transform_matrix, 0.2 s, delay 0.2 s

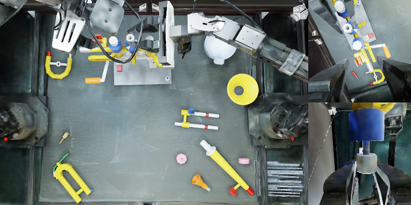R 215 43 291, 2 92 -39, -100 1 -2, 20. L 204 114 352, -4 -30 -95, -95 32 -6, 48. Camera 1 -5 857, 8 -2 -100, 0 -100 2
right matrix: 0.011 -1.000 0.020 0.215 -0.393 0.014 0.919 0.043 -0.919 -0.018 -0.393 0.291; gripper: 0.020
left matrix: -0.319 -0.947 -0.039 0.204 -0.900 0.315 -0.302 0.114 0.299 -0.062 -0.952 0.352; gripper: 0.048

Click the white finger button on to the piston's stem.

right matrix: 0.017 -1.000 0.003 0.212 -0.413 -0.005 0.911 0.043 -0.911 -0.017 -0.413 0.297; gripper: 0.000
left matrix: -0.321 -0.946 -0.038 0.204 -0.899 0.317 -0.302 0.114 0.298 -0.062 -0.953 0.352; gripper: 0.049
